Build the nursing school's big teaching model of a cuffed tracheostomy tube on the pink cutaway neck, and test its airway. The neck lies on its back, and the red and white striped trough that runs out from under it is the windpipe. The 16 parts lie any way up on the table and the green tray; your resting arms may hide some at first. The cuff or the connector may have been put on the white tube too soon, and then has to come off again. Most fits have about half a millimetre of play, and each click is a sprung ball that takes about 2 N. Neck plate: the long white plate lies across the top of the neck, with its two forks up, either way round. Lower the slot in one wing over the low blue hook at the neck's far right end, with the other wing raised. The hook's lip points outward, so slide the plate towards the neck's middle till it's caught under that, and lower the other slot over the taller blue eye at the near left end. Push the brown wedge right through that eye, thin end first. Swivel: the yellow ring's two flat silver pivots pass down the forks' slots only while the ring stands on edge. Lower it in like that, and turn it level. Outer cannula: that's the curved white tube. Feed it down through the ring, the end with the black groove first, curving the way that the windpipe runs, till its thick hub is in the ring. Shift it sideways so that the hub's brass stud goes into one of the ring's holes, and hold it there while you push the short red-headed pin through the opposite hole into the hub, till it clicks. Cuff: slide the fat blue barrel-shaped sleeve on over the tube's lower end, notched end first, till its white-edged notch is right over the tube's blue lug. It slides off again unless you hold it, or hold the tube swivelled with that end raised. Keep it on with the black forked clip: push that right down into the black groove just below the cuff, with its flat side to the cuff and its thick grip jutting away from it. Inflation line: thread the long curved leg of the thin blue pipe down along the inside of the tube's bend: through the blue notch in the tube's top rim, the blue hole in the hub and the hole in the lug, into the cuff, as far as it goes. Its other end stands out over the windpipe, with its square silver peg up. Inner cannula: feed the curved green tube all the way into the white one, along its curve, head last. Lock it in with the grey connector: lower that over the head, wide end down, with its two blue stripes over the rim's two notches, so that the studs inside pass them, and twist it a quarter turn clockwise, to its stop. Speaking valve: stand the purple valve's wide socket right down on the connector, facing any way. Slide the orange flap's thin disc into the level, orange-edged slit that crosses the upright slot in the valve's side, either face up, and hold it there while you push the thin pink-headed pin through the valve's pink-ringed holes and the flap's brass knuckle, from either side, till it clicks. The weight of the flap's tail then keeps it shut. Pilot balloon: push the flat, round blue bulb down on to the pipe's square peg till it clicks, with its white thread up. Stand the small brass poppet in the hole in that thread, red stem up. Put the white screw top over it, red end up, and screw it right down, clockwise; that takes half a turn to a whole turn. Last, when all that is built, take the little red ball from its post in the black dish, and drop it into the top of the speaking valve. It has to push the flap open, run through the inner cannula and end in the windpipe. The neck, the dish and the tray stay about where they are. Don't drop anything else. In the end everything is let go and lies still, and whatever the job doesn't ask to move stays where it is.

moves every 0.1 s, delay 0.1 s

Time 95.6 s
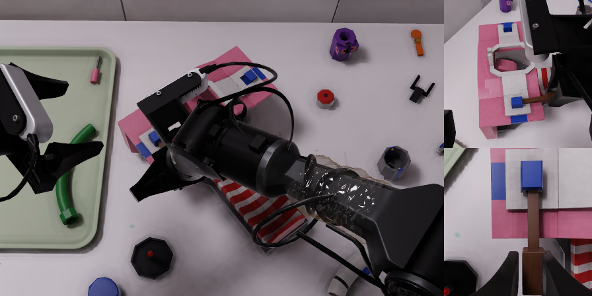C565 R481685328478593528580501560013 L453650328572553546554499416087

R493501508
R494501508
R494502507
R494502507
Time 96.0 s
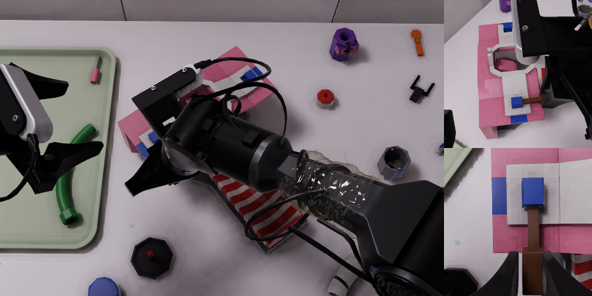C565 R479686330478593528580501560013 L453650328572553546554499416087

R494501507
R494501507
R495501507
R494501507
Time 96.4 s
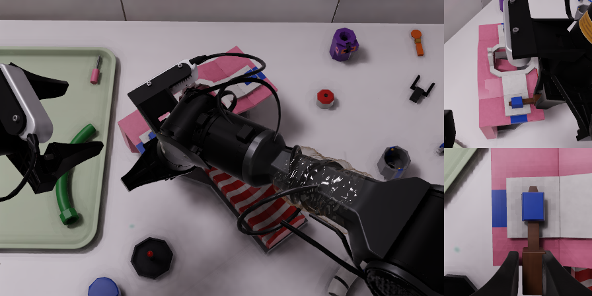C565 R478686332478593528580501560013 L453650328572553546554499416087

R494501507
R494500507
R494500507
R494500507
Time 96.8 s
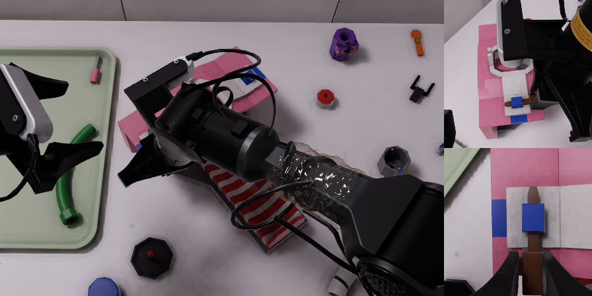C565 R477686333479594527580500560013 L453650328572553546554499416087

R495500506
R495500506
R495500506
R494500506
R495500506
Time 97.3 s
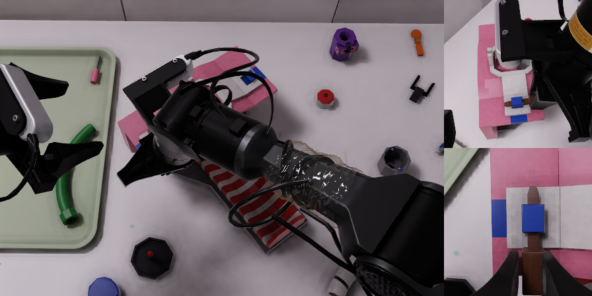C565 R477686333480594527580500560013 L453650328572553546554499416087

R495500506
R495500506
R498501502500499501514
R501501498499499500509
R500496496500499500505
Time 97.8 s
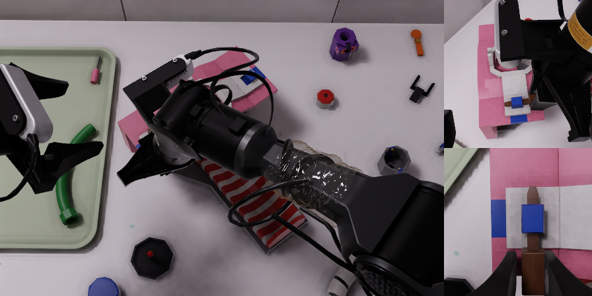C565 R477686334480594526580500560020 L453650328572553546554499416087

R499492493
R501486491
R503482490
R501486491
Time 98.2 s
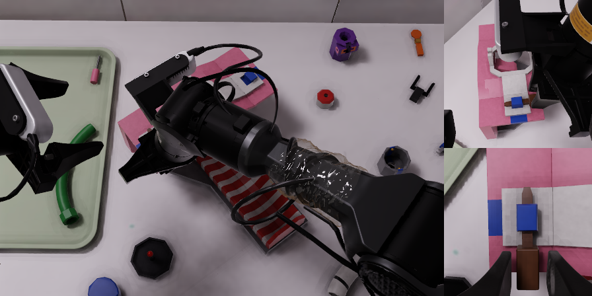C565 R478683334480594527580500560022 L453650328572553546554499416087

R499492493
R498496494
R497497495
R497497495
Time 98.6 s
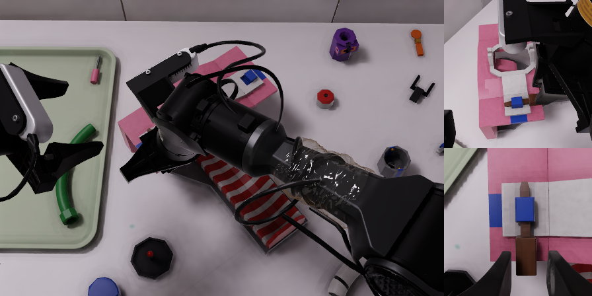C565 R479681333480594527580500560022 L453650328572553546554499416087

R498497496
R498498497
R499499498
hold
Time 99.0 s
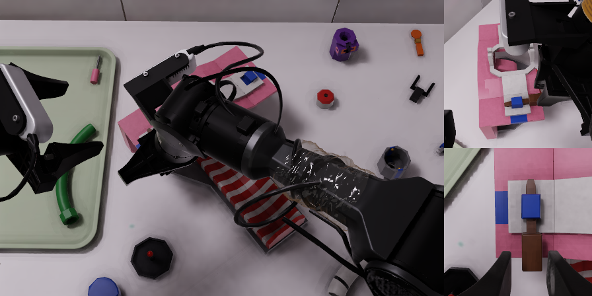C565 R478681332480594527579500561022 L453650328572553546554499416087

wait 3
R509492515503503502500
R519484531506507504500
R533476547509511506500
R545473560511514507500
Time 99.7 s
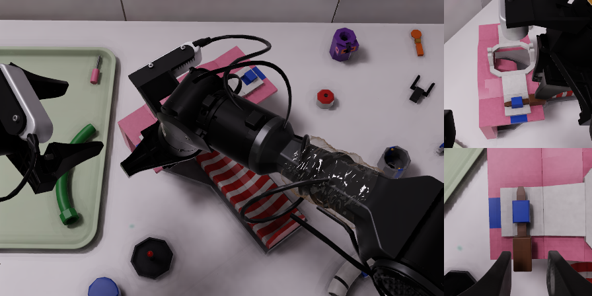C565 R481677335478593529581501558022 L453650328572553546554499416087

R558481561510516505500
R565489557508518503500
R571503549505518500500
R575513543502518498500
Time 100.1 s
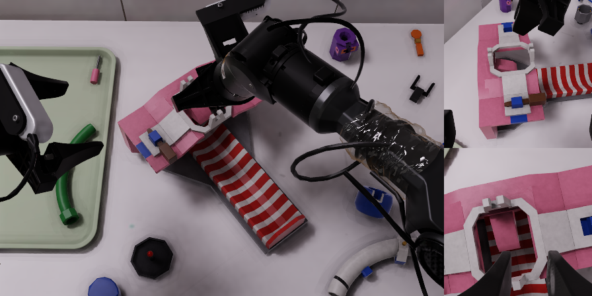C565 R499671353479588542591501542022 L453650328572553546554499416087

R577522537500516497506
R578527533499515496506
R579526531500514496506
R580524530502513496500
